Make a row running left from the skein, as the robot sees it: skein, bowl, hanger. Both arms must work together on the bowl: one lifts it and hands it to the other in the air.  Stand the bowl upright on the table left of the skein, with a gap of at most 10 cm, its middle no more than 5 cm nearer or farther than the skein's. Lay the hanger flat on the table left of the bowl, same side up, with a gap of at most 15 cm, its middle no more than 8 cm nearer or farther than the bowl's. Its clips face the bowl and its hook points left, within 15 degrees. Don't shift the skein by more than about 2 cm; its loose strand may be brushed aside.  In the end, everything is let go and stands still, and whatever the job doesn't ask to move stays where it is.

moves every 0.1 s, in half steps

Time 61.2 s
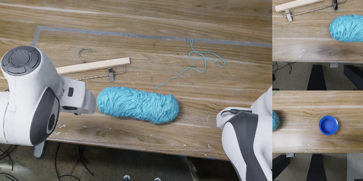C568 R577689297500600497600500490079e565601184 L451688309501600500600499491079e439601195

L498518522500514500494
L495536544500526500494
L495552567500538500494
L492566581498542500500
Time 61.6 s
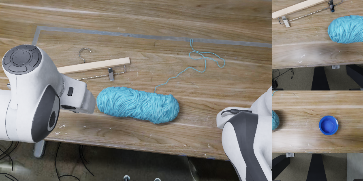C568 R577689297500600497600500490078e565601184 L451690314501600502598499480065e440600200

L494572589496546500491
L494574593496546502500
L494574595496548502491
L492574595496548502500
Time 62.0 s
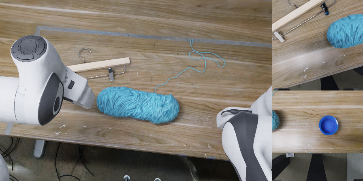C568 R577689297500600497600500490078e565601184 L450699325501600501591499459053e440596217

L492574593496548502492
L492574593496548502500
L492574593498548502500
L492576593498548502500
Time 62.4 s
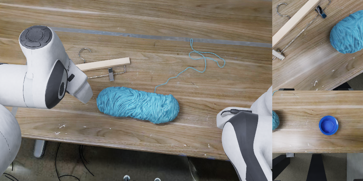C568 R577689297500600497600500490078e565601184 L449708336501600501579500439046e442595234

L494576593498548502500
L494576593498546500500
L496576594498546500500
L494578595498546498500
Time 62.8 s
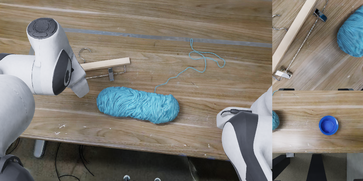C568 R577689297500600497600500490078e565601184 L448716347500600500563500422046e444598250

L494578595498546500500
L492578593498546500500
L490580593500544500500
L490580591500542498500
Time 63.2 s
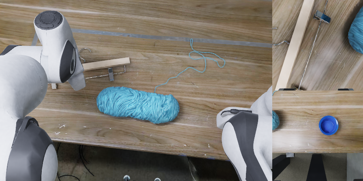C568 R577689297500600497600500490078e565601184 L447725358499600500544500410046e447603264

L492586587500538498500
L494588583500536498500
L497590574500530498500
L498584564500524498500
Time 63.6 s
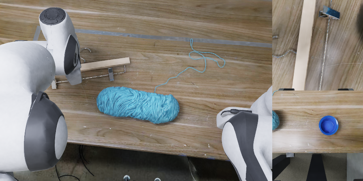C568 R577689297500600497600500490078e565601184 L446735368499600499528500404046e448610276

L500574554500518498500
L499554540500512496500
L500546534502510496500
L500538530502508496500
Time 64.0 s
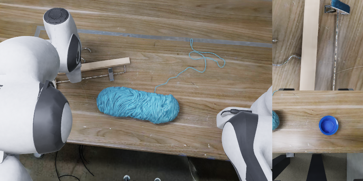C568 R577689297500600497600500490078e565601184 L446742372499600499522499403046e448616283

L500536528502508498500
L500536526502506498500
L500536524502506498500
L500534522502506498500
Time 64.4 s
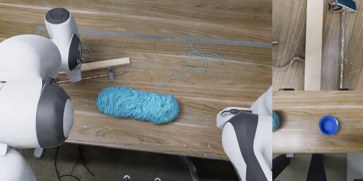C568 R577689297500600497600500490078e565601184 L446745375499600499520499402046e448618286

L499534520502506496500
L499532520502506496500
L499526516502504498500
L499522514
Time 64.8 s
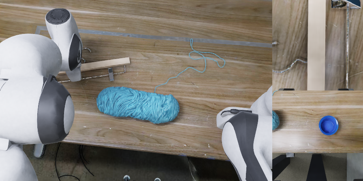C568 R577689297500600497600500490078e565601184 L445747376499600499518499402046e447620287

L501518512
L501516510
L501514510
L501514508
